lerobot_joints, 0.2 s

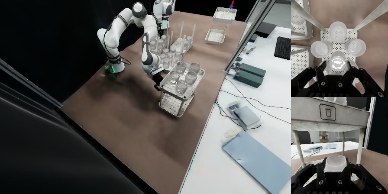R joints -108 -66 117 -131 -141 141 -143, 643 -606 128, 91 -39 -10, -39 -92 0, 69. L joints -6 22 -65 -135 31 140 -8, 158 50 119, 0 -1 -100, -100 -8 0, 80. Camera 854 -1148 861, -37 44 -82, 83 56 -7
{"right_j1.pos": -107.7, "right_j2.pos": -66.0, "right_j3.pos": 116.8, "right_j4.pos": -130.9, "right_j5.pos": -140.9, "right_j6.pos": 140.8, "right_j7.pos": -143.0, "right_grip.pos": 79, "left_j1.pos": -6.2, "left_j2.pos": 21.8, "left_j3.pos": -64.8, "left_j4.pos": -134.7, "left_j5.pos": 30.6, "left_j6.pos": 139.6, "left_j7.pos": -7.8, "left_grip.pos": 90}

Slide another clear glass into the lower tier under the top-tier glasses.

{"right_j1.pos": -115.3, "right_j2.pos": -67.9, "right_j3.pos": 117.9, "right_j4.pos": -122.9, "right_j5.pos": -143.3, "right_j6.pos": 142.1, "right_j7.pos": -143.1, "right_grip.pos": 33, "left_j1.pos": -9.0, "left_j2.pos": 23.3, "left_j3.pos": -62.0, "left_j4.pos": -134.4, "left_j5.pos": 32.9, "left_j6.pos": 140.1, "left_j7.pos": -9.6, "left_grip.pos": 45}
